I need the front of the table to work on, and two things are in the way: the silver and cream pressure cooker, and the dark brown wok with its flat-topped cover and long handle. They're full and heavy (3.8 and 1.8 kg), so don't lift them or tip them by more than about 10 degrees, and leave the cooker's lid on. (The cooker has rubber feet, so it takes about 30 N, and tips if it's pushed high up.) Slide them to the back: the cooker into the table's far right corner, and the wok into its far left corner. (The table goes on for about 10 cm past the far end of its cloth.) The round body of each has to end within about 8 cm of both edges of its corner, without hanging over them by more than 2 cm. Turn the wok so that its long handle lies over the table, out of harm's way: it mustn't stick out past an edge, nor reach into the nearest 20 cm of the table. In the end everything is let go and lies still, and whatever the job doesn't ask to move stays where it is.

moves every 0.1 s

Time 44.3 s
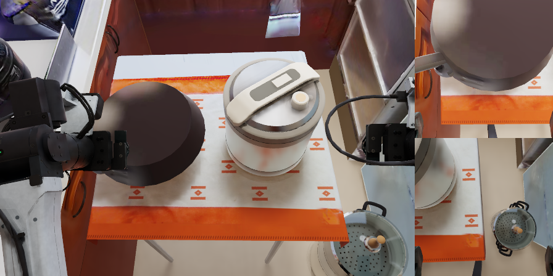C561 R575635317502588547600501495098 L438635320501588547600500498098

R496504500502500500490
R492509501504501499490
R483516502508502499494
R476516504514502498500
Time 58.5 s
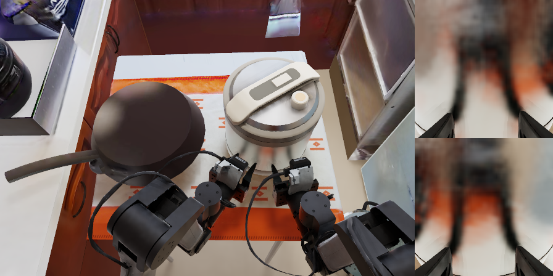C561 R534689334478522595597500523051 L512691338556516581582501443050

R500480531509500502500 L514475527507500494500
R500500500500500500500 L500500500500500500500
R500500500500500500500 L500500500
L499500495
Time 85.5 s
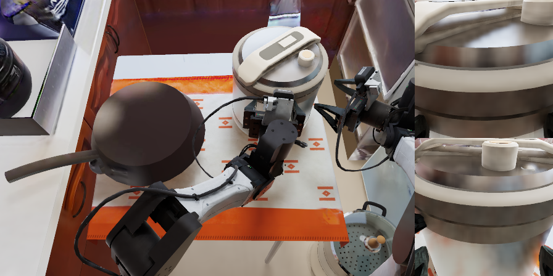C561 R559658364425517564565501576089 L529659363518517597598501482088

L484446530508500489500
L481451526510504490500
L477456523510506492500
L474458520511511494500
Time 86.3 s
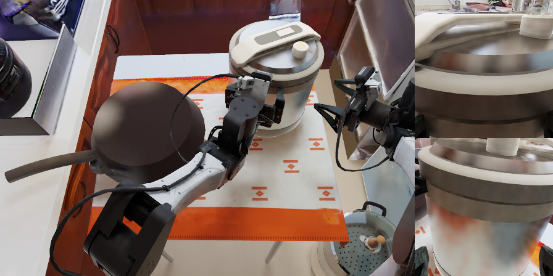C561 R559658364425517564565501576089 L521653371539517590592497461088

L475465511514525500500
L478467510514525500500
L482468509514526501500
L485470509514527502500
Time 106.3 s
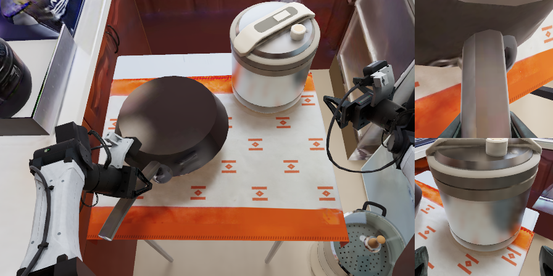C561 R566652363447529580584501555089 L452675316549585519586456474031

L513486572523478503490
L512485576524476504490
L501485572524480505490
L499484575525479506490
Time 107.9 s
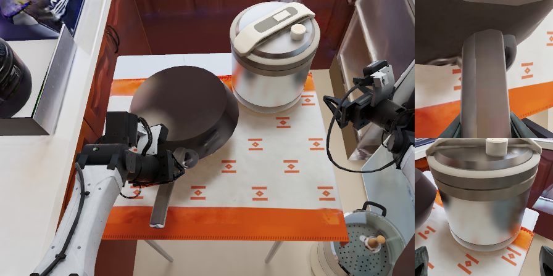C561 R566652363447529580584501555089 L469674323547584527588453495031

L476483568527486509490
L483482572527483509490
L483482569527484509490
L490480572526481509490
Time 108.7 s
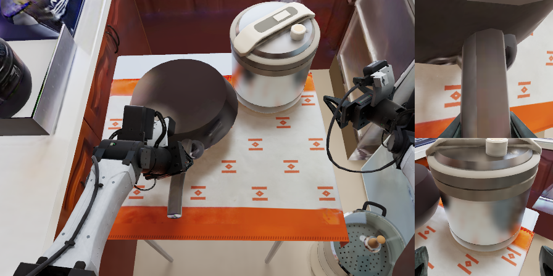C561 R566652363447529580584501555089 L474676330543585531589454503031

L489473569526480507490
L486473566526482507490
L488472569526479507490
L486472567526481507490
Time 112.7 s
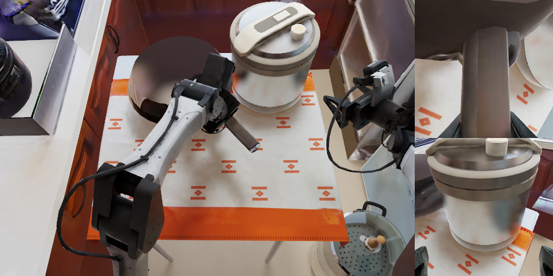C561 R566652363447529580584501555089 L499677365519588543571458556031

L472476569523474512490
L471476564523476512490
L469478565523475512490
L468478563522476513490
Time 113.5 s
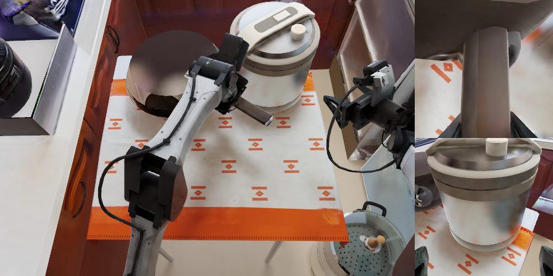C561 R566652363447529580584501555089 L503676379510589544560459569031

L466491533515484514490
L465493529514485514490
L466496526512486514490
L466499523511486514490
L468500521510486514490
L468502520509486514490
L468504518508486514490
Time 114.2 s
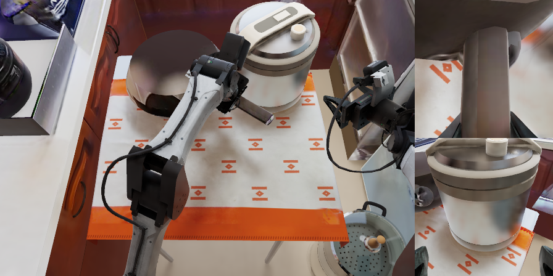C561 R566652363447529580584501555089 L503676379510589544560459569031

L469506516507486514490
L469507514506486513490
L469508513505486513490
L469507513505486513490
L469507513505486513490
L469507513505486513490
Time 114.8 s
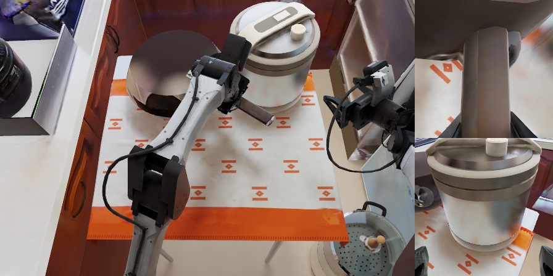C561 R566652363447529580584501555089 L503677379509589544560460569031

L468507513505486513490
L468506513505486513490
L468506513505487512490
L468505513505487512490
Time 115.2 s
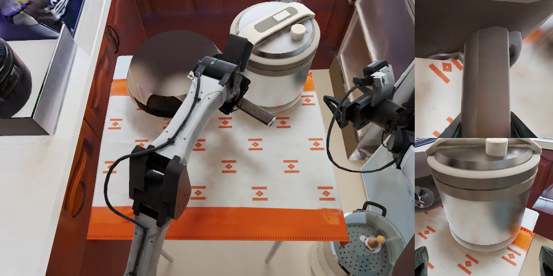C561 R566652363447529580584501555089 L504677379508589545559460570031

L468504512505488512490
L468504511505489513490
L468504510504491513490
L469503509504492513490
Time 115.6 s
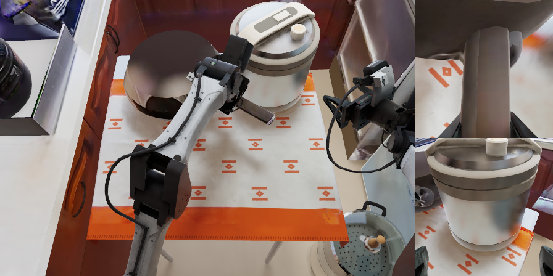C561 R566652363447529580584501555089 L503678380506589546557459572031

L472500508504493512490
L476499506503494510490
L479499505503496510490
L481499505503496509490
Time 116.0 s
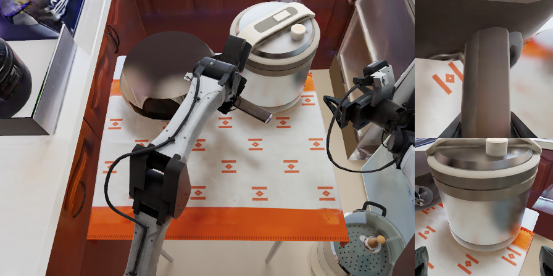C561 R566652363447529580584501555089 L500679381503589546555460573031

L482499504503497509490
L482499504503497509490
L482499504503497509490
L483499504503497509490
L483499504503497509490
L483499504503497509490
L483499504503497509490
L483499504503497509490
L483499504502497509490
L483499504502497509490
L483499504503497509490
L479496505505495509490
L475493507507492509490
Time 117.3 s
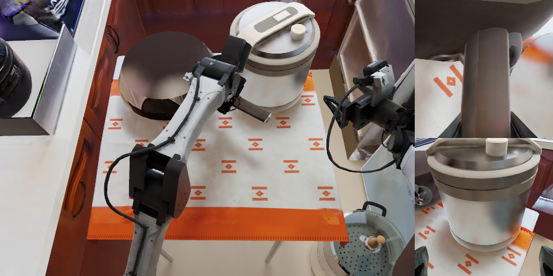C561 R566652363447529580584501555089 L500679381501588547555460574031

L463490509507488511490
L452487511508485513490
L453487510507487511490
L458486508506490510490
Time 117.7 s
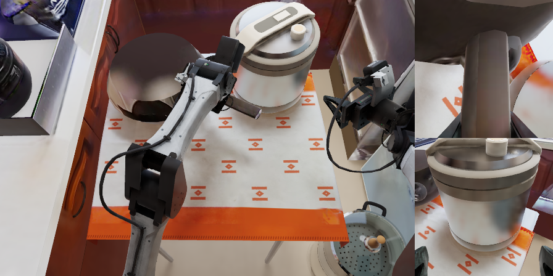C561 R566652363447529580584501555089 L492679383492586549550461577031

L465486506505493508490
L474486505504497506490
L483486503504500504490
L489486502504502503490
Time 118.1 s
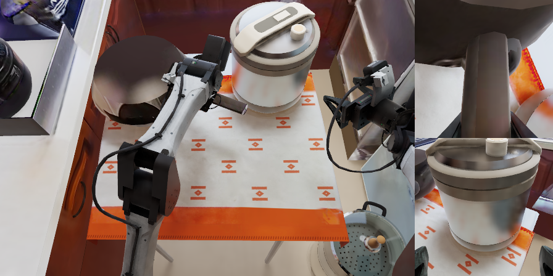C561 R566652363447529580584501555089 L482679385483585549545462581031

L493485502504503503490
L495485503504503502490
L506488502503506500490
L514490500502509498490
L516491500502510498490
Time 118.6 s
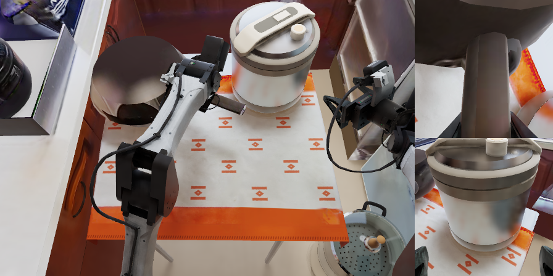C561 R566652363447529580584501555089 L481679384483585549545462581031

L521492499501511496490
L526493498501513495490
L529494497500514494490
L532495497500515494490
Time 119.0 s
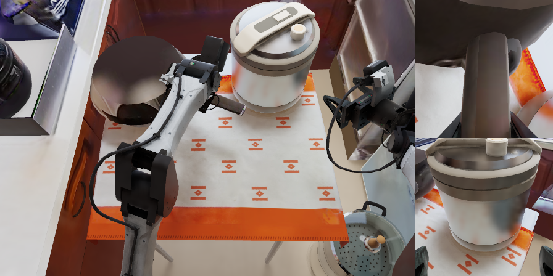C561 R566652363447529580584501555089 L481679384483585549545462581031

L535495497500515493490
L537496496499516492490
L540496495499517492490
L543497495499518491490
L543497495499518491490
L543497495499518491490
L543497495499518491490
L543497495499518491490
L542497495499518491490
L538497496499517492490
L537497496499516492490
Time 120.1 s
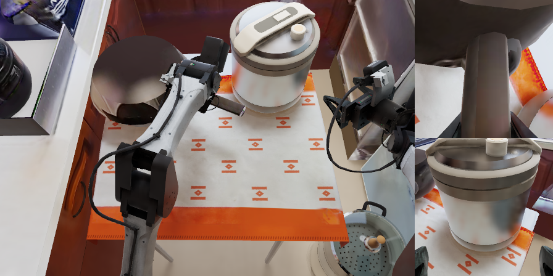C561 R566652363447529580584501555089 L481679384483585549547463580031

L536497497499515491490
L535497496499514491490
L534495497499512490490
L532495498500510489490
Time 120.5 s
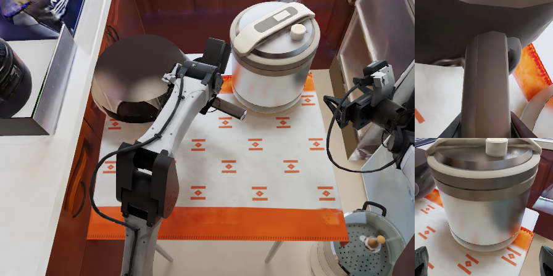C561 R566652363447529580584501555089 L482680383483586548551466579031

L530494499500509489490
L526494501501507489490
L520494502501505490490
L515494504501502491490
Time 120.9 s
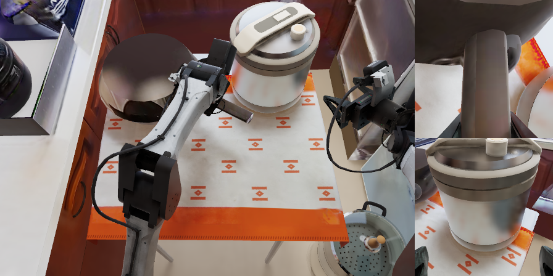C561 R566652363447529580584501555089 L487680382489587548556466575031

L511494505502501492490
L508494505502500493490
L505496505502499494490
L504496505502499495490
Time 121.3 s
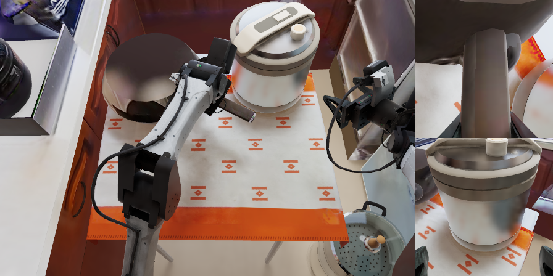C561 R566652363447529580584501555089 L489680381493588548556464575031

L503497505502499496490
L502497505502498497490
L501498505502498497490
L500498505502498498490
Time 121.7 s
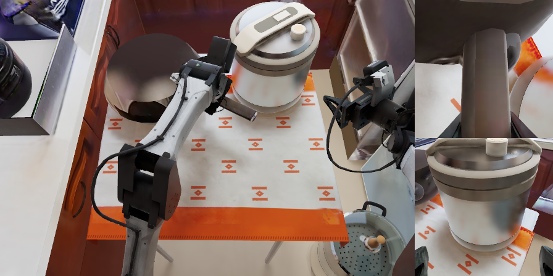C561 R566652363447529580584501555089 L490679382495588548555462574031

L499499505
L498499505
L498499505
L498499505
L499499504
L498499504
L498499504
L498499504
L498499504
L498499504
L498499504
L499500502501499500490
L500500500500500500490
L500500500500500500540
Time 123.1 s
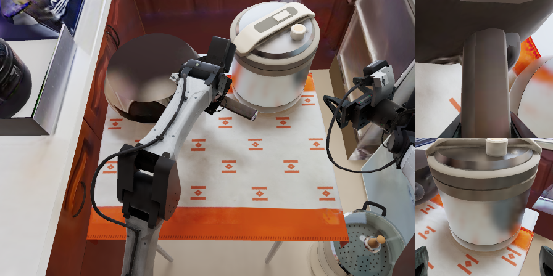C561 R566652363447529580584501555089 L490679382497587548554461574034

L500500500500500500540
L497501499500500502540
L478507493496495509510
L469508492495493512505
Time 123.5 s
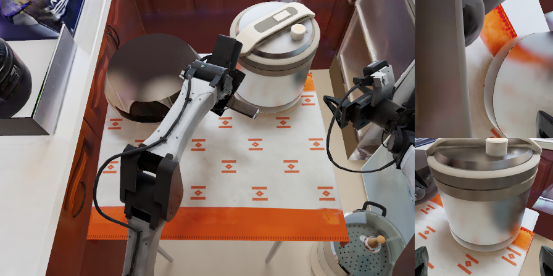C561 R566652363447529580584501555089 L499677384509585552555452569077

L469509491495493512500
L470509491495493512500
L473508492495494511500
L480500489496496509520
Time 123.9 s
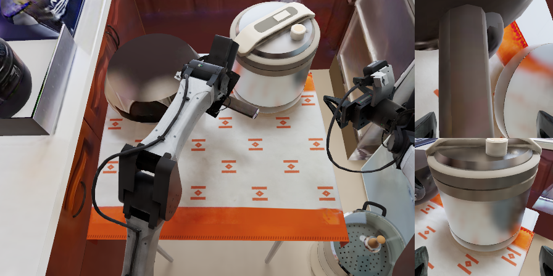C561 R566652363447529580584501555089 L494678383502587550554457572082

L487492487497497506520
L494480484499499504511
L498468482
L500454476504500500500
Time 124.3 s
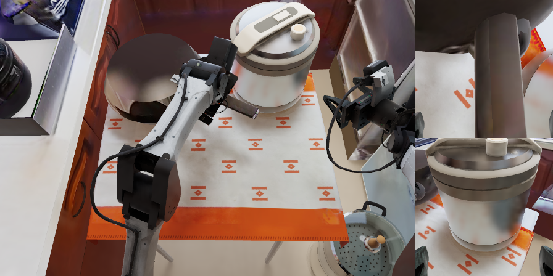C561 R566652363447529580584501555089 L491678379497589545555464575097

L499444472507500497500
L499442465509500495500
L497448460510500495500
L498464468508500495500
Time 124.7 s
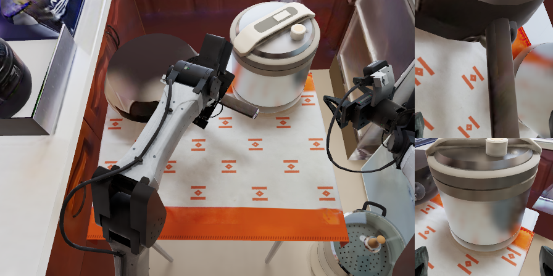C561 R566652363447529580584501555089 L489663368500586550554457573097

L501476479507500496500
L503484490506500497500
L503490492504500498500
L503490492504500498500
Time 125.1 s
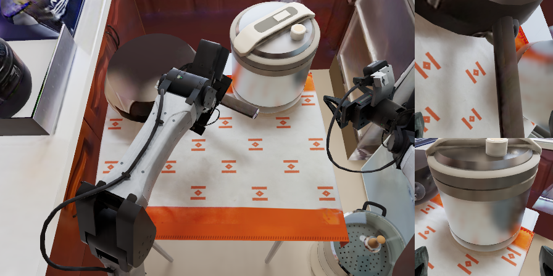C561 R566652363447529580584501555089 L488661363501585552552455572097

L503486492505500498500
L503483491506500497500
L503483491506501497500
L503486494505501498500
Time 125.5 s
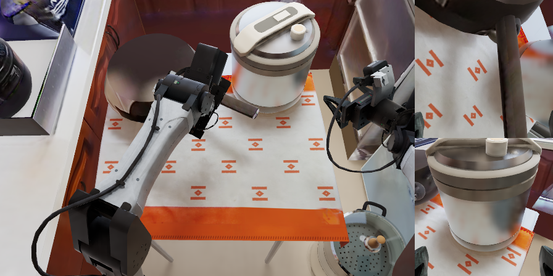C561 R566652363447529580584501555089 L487659361502584554552453572097

L504488497504501498500
L505490499504501498500
L505491499503501499500
L505491499503501499500
L505491499503501499500
L504491499503500499500
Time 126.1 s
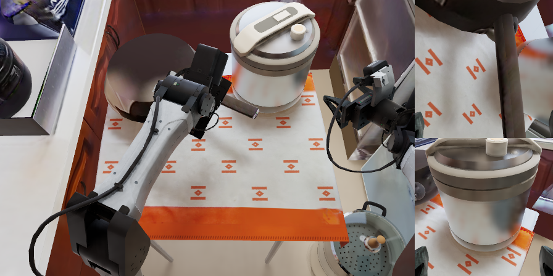C561 R566652363447529580584501555089 L488658360503584554552452571097

L502492500503500499500
L500494500
L499498501
hold
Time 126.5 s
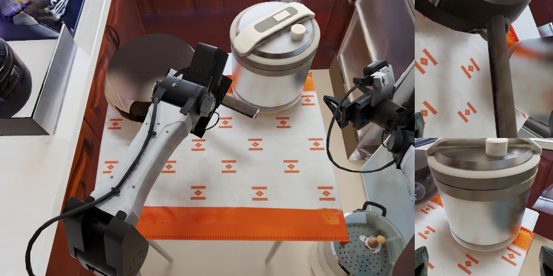C561 R566652363447529580584501555089 L488655360504582557552450569097

L499503500
L499503500
L500503500
L500503500
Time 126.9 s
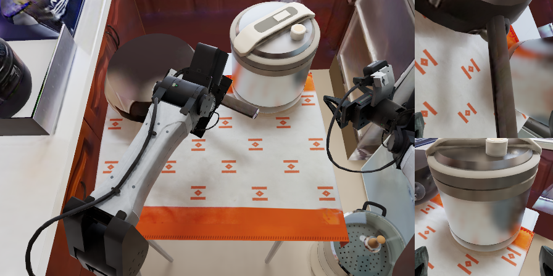C561 R566652363447529580584501555089 L488655360504582557552450569097

L500502500
L500502500
hold
hold
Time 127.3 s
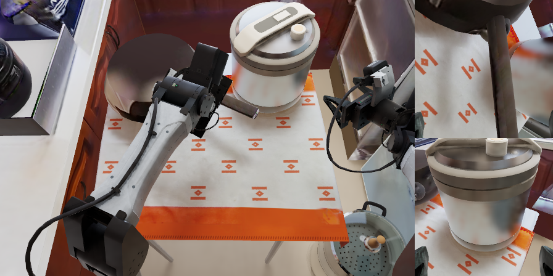C561 R566652363447529580584501555089 L488656360504582557552450569097

hold
L500502500
hold
hold
